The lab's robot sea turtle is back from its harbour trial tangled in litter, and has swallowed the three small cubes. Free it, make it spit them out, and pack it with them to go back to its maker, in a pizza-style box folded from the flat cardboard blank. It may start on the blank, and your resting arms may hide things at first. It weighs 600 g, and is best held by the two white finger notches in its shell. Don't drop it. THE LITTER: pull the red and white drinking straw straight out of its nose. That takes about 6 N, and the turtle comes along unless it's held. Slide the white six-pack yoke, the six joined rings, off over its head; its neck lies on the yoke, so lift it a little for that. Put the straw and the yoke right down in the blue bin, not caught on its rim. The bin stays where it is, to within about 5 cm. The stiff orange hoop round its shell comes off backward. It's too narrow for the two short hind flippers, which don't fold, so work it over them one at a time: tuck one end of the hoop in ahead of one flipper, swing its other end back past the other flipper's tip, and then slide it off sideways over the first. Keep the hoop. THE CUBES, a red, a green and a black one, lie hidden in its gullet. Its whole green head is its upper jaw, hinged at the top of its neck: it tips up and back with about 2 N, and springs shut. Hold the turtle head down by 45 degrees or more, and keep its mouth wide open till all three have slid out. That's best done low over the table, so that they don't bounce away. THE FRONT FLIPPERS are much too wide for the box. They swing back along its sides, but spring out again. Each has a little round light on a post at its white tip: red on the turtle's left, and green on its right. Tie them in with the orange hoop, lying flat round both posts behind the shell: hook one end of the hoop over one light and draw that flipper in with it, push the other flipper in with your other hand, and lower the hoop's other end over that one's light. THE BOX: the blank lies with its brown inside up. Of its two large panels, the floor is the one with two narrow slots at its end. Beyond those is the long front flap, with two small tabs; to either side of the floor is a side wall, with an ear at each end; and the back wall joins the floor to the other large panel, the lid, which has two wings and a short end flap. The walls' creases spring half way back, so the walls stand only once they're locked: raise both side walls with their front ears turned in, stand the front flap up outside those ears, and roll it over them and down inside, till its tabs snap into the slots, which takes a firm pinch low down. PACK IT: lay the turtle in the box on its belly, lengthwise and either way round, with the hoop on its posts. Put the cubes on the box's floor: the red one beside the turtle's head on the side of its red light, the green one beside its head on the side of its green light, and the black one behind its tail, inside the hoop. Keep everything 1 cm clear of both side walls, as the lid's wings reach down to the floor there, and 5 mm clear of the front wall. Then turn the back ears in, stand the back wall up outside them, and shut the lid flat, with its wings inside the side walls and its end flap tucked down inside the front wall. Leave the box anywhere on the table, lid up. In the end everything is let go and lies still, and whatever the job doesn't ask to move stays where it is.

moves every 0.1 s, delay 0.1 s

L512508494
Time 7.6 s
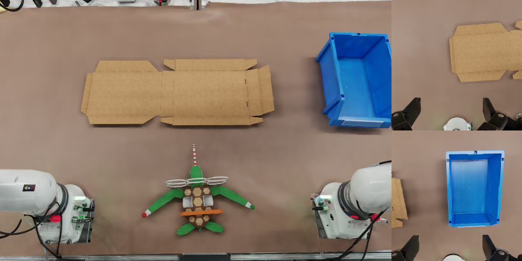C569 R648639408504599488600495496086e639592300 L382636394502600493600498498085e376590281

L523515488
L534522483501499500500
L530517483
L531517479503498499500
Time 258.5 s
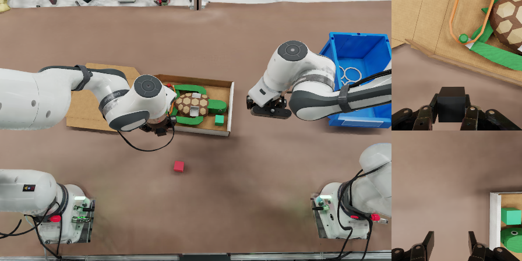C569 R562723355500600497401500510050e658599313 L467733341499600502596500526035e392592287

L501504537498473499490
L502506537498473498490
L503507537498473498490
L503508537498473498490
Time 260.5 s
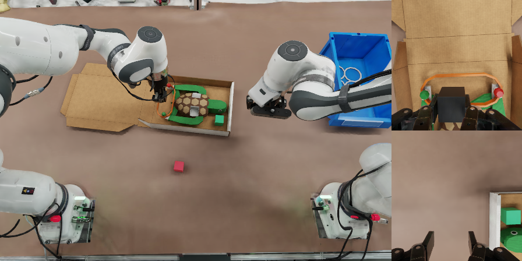C569 R562723355500600497401500510050e658599313 L466736379500600500512500599035e391603316

L501518509
L501518508
L502516508
L502514508
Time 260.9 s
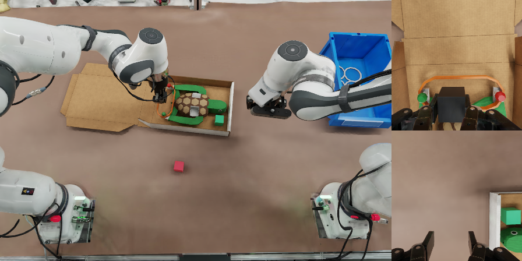C569 R562723355500600497401500510050e658599313 L466739380500600499511501599035e391604318

L501511508
L501509509
L501508509
L501508508
L501509508
L500509508
L500509508
L500509508
L501509508
L501509507
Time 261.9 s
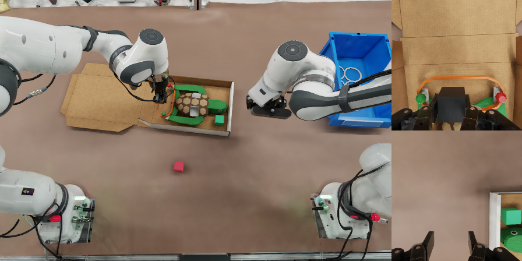C569 R562723355500600497401500510050e658599313 L466740380500600499511501599035e391605318

L501508506
L501507505
L501506505
L501505505
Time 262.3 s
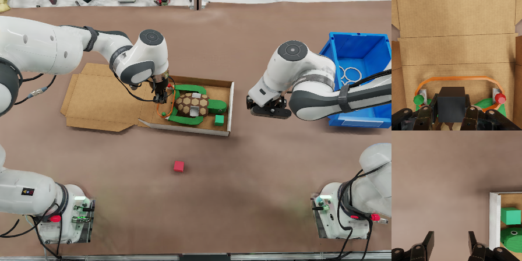C569 R562723355500600497401500510050e658599313 L466740380500600499511501599035e391605319

L501505505
L501505504
L501504503
L501502501
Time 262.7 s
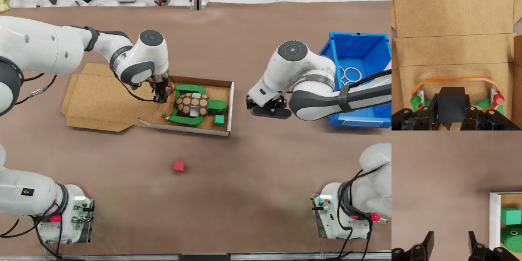C569 R562723355500600497401500510050e658599313 L466741381500600500511500599035e392606320

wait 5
L499499500
hold
hold
hold
L499500500
L498502500
L499502500
L499502500
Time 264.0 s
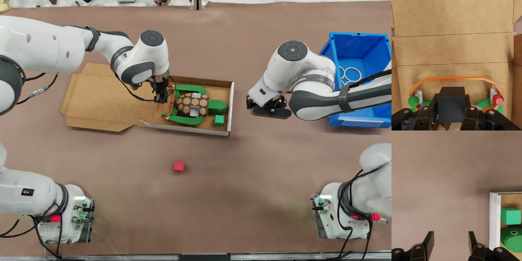C569 R562723355500600497401500510050e658599313 L466742382500600500511500599035e392606320

L499505499
L500509499
L500512499
L500514498
L500515498
